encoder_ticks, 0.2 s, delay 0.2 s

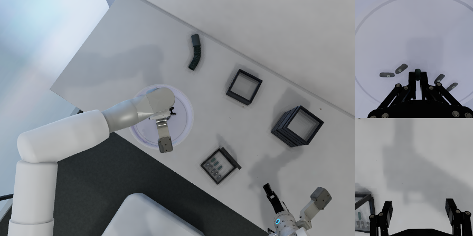R joints 52 54 -54 -105 143 27 -73, 469 -225 98, 36 12 -93, -30 -92 -24, 72. L joints -98 28 128 -64 -10 -16 -61, 506 222 12, 0 0 -100, -67 74 0, 6. Camera 397 95 1158, 11 7 -99, 53 -85 0
2636,2659,1434,854,3673,2356,1220,72,934,2370,3500,1315,1934,1869,1355,6

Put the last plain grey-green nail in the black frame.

2636,2659,1434,854,3673,2356,1220,72,858,2350,3481,1233,1946,1811,1311,5
